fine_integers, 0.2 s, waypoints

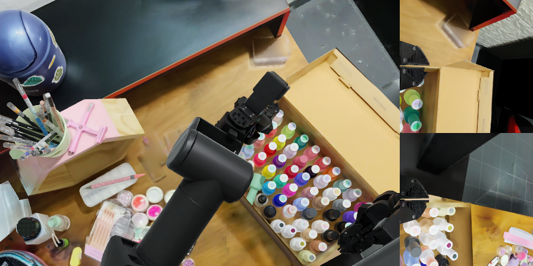R 109 -103 101, -18 59 -79, 96 27 -1, 4. L 428 -98 98, 22 -60 -77, -93 -36 1, 5. Camera 220 161 1203, 19 -9 -98, -42 -91 0
10894,-10295,10078,-15452,-20349,-5160,374,42776,-9773,9791,21764,-14853,7771,462

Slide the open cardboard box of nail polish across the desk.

11355,-10785,10082,-14693,-20812,-5005,0,43569,-7892,10096,22106,-14429,8125,0
